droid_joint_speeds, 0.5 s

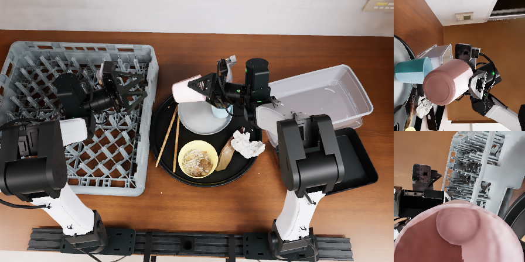R joints 12 111 60 26 -63 53, 412 -8 169, 22 96 -19, 22 -24 -95, 74. L joints 9 105 44 50 74 -75, 399 146 195, 41 -91 -4, -6 -6 100, 94. Camera -47 -32 912, 40 2 -92, 3 -100 -1

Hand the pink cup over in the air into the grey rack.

[0.01, 0.03, -0.18, 0.59, 0.07, 0.51, 0.34, -0.13, 0.05, -0.01, 0.20, -0.10, -0.17, 0.00]
